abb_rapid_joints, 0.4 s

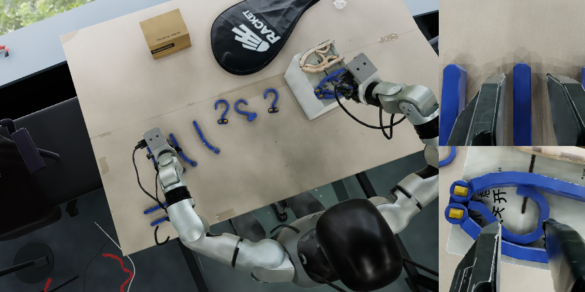R joints -108 -87 75 6 107 71 -7, 336 -224 194, 58 13 -81, 31 -95 8, 25. L joints -64 61 -54 42 -88 44 11, 401 297 15, 61 9 -79, 14 -99 0, 24. Camera 172 190 942, 17 -7 -98, -36 -93 0
T_ROB_R: MoveAbsJ [-108.2,-86.6,75.4,5.5,106.7,71.3,-7.2], vmax, fine, tool0;
T_ROB_R: g_MoveTo 24.7;
T_ROB_L: MoveAbsJ [-64.5,61.5,-54.2,41.5,-87.9,43.7,10.8], vmax, fine, tool0;
T_ROB_L: g_MoveTo 23.6;

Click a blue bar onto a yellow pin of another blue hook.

T_ROB_R: MoveAbsJ [-100.7,-102.6,73.2,-23.2,99.6,47.9,-1.4], vmax, fine, tool0;
T_ROB_R: g_MoveTo 24.8;
T_ROB_L: MoveAbsJ [-63.9,61.2,-54.6,42.2,-87.4,43.1,10.2], vmax, fine, tool0;
T_ROB_L: g_MoveTo 0.0;
